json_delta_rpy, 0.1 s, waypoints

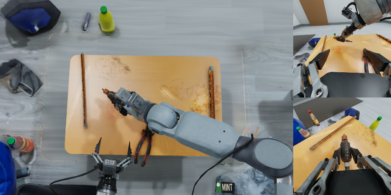R 591 237 62, 39 58 -71, 83 -56 0, 31. L 425 223 110, 96 -11 -26, -12 -99 -1, 101. Camera 296 116 1365, 22 0 -98, 2 -100 1

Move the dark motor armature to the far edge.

{"right": {"position": {"x": 0.7, "y": 1.3, "z": 2.5}, "rotation": {"roll": 0.2, "pitch": -0.7, "yaw": -0.8}, "grip": 0.00}}
